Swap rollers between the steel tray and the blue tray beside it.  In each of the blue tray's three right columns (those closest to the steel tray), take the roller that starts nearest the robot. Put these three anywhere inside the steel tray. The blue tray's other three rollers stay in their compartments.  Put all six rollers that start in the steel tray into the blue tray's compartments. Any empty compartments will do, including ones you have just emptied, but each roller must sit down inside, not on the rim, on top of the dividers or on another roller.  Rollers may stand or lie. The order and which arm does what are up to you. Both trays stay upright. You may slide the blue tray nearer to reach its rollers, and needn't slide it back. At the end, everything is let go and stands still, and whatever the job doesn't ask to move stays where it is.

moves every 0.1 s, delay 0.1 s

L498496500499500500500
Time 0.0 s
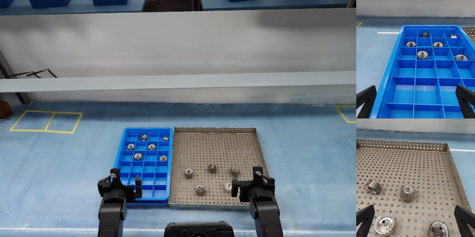C543 R560686367497538592600499504099e575696251 L446683367497534594600502502099e436696250

L497493500497501501500
L490489503492503502460
L481483506488504504460
L473483508487504505475
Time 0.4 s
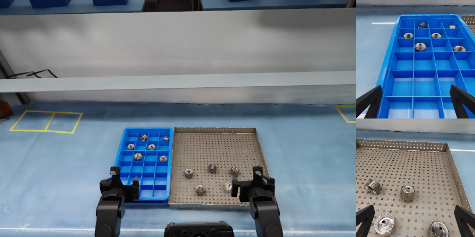C543 R559686367497538592600499504099e575696251 L445684366501546589600502498074e432694253

L473488507485505505500
L472495507483505506500
L471496508483505505500
L470499508482505505500
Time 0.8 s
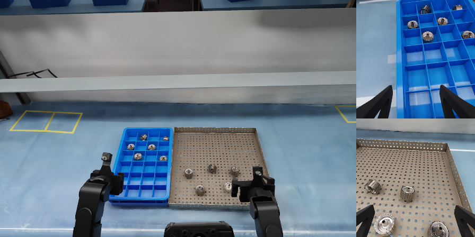C543 R559686367497538592600499504099e575696251 L438680367505564577599506488058e420690263

L470500508482505506500
L470500508481505505500e455464528
L473501508480505505500e441448527
R501500500497501500500 L469502506480505509500
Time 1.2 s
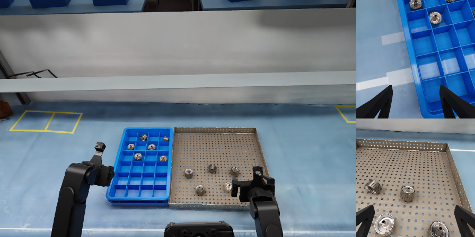C543 R559686367497538592600499504099e575696251 L428680369510584554597504476058e404676275

R502500500494501501500 L470502505480506508500
R506497502485503502460 L470503504479506508500e455423527
R510493503476504502460 L467504504479505508500e467424529
R512484507474505503470 L466503505481504508500
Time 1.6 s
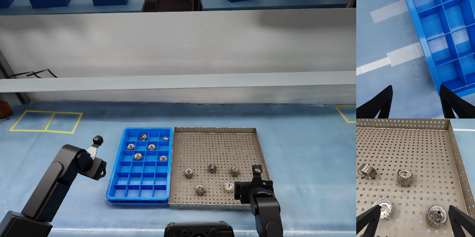C543 R561691365499559580600500501074e575695256 L419680369509596526593501463058e383650286

R513486506472507503491 L469503505483503507500
R514491507470507503500 L480504503488501505500
R516497506467507502500 L482502502494499505500
R537511492456503490500e661318608 L490502499497499502500
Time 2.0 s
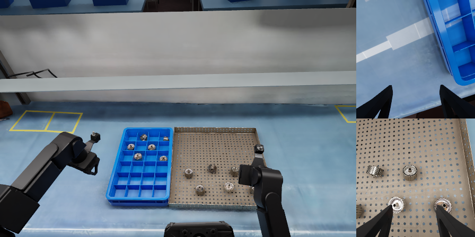C543 R559685367492580560599515492054e581691277 L412680371504600508591500458058e379631294

R549522483448510491500e601328591 L494501499e497483503
R553533480454513489500e556374559 L495499500e496480503
R559533485467514487500e530419531 L491497500500499503500
R546526499488510489500 L495499500
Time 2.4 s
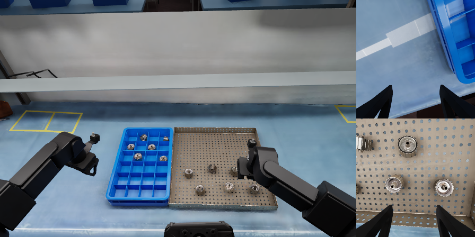C543 R558688365490598518599511493054e617647308 L411681371503600505591499458058e378626295

R510528498496503498500 L497501499
R493522495497498501500 L498501500e498482504
R495514495e498495506 L498502499e498479505
R500506499e500490506 L492497499
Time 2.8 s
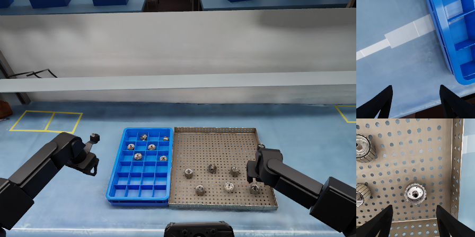C543 R570697365500600508599501484054e620641309 L411682370504600505591499458058e377623296

R504499502 L497498501
R506497503
R505497503
R505497503
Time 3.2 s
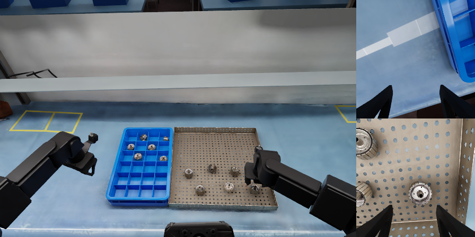C543 R569698364500600507599501485054e620639311 L409681371502600505591500459058e377621296

R504498503
R502499501
hold
hold
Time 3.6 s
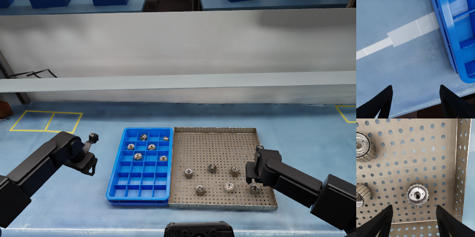C543 R570697365500600508599501484054e620638310 L409681371502600506591500459058e377620296

hold
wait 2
R501508500
R502516499
R502526497
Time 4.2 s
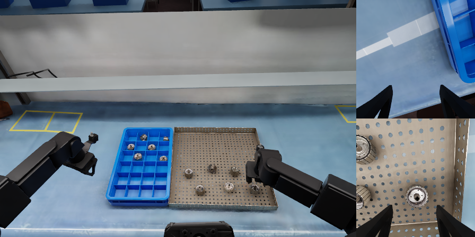C543 R570698366501600510599501485054e620639310 L409681371502600505591500459058e377620296

R500533493e496510499
R498526494e496505501
R497516495
R495508498
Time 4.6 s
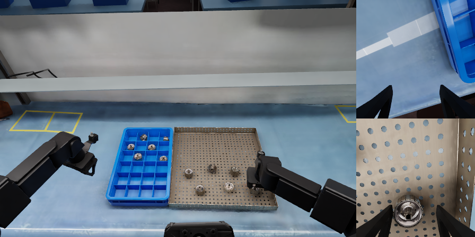C543 R573706366502600509599500483054e620641309 L409681371502600505591500459058e377620296

R493507497
R492506496
R492506496
R492506496499500501460
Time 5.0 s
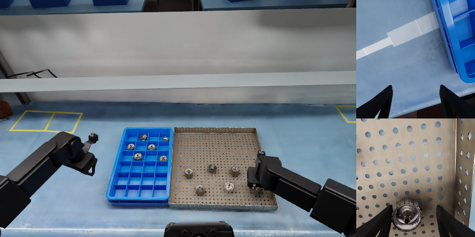C543 R573707366502599510599499483054e620641309 L409681371502600505591500459058e377620296

R492506495499500501460
R494505495498499501462
R495505495498499501465
R495505495499499501465
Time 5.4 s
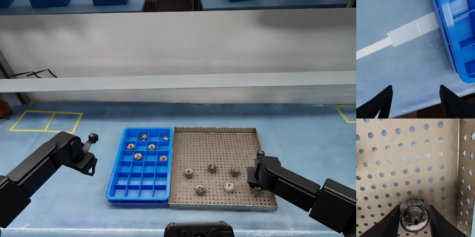C543 R572707366502599510599500483036e620641310 L409681371502600505591500459058e377620296

R496505495499499501465
R496500495
R497496495
R498482496
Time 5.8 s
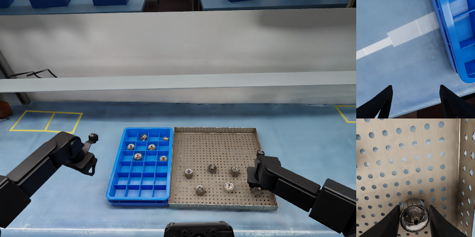C543 R572707366502599510599500483036e620641310 L409681371502600505591500459058e377620296

R499467499e506474507
R502464507503499499490e507471508
R509466514506500498490
R509482508504501499490
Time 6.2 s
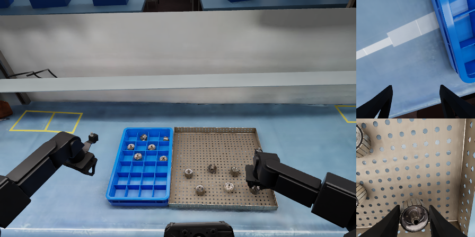C543 R569700364500600506599501484036e620636312 L409681371502600505591500459058e377620296

R506491504
R506492504
R506492504
R506492504
R507492504
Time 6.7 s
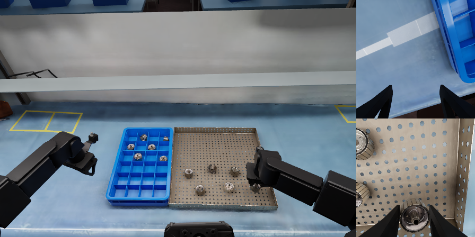C543 R570698364500600507599501484036e621634312 L409681371502600505591500459058e377620296

R506493504
R504494505
R501495504
R500498502
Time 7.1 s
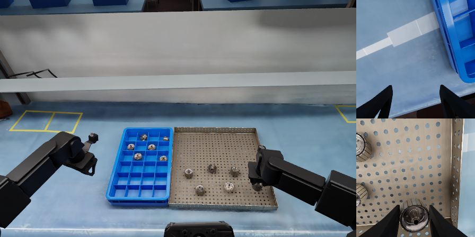C543 R571697365501600508599501484036e622634312 L409681371502600505591500459058e377620296

hold
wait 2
R495493500500498500490
R490486500500495499490
R468474500500484500490
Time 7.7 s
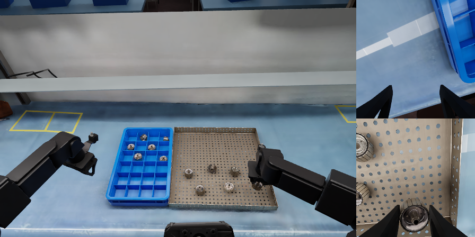C543 R571695365501600508599500485036e621632313 L409681371502600505591500459058e377620296

R448467498500474500490
R429477498501466501490e471475537
R420491497501463501490e461480540
R425501493499463499490
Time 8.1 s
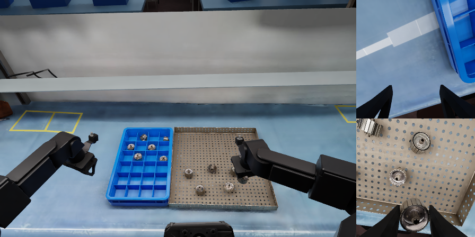C543 R555685365498600510599501515036e617624320 L409681371502600505591500459058e377620296

R427504494499464499490
R429503497499466499490
R430501501500467499490e445486532
R430502501500468500490e441483529
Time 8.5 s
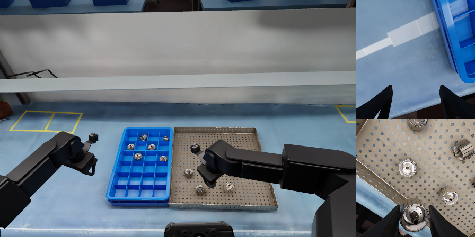C543 R521684361493600506572501570036e596621335 L409681371502600505591500459058e377620296

R431501501500467498490
R431503501499468499490
R430504501499469499490
R442504504500475499490
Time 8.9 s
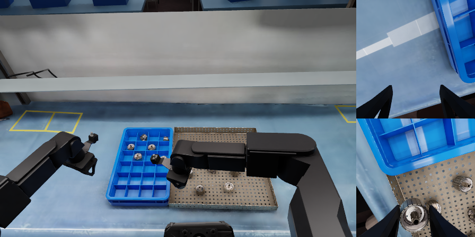C543 R493684359491600502526500596035e572616343 L409681371502600505591500459058e377620296

R452504505500480499490
R475511506500490499490e465493502
R491516508e480496500
R502519505
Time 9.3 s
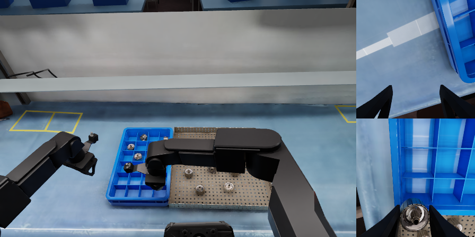C543 R475686359490600500501500600035e554614345 L409681371502600505591500459058e377620296

R500520501
R499517498
R498515494
R497510495
